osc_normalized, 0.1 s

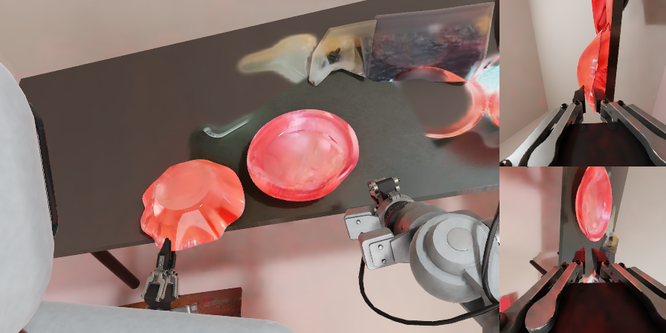R 453 -151 121, 73 31 -60, 56 23 80, 17. L 376 246 27, 90 -9 43, 42 -4 -90, 13. Camera -6 -190 844, 55 29 -79, 16 -96 -24

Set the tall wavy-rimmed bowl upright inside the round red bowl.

[0.000, 0.000, 0.000, 0.000, 0.000, 0.000, 0.67, 0.012, 0.005, 0.078, -0.005, 0.032, 0.012, 1.00]
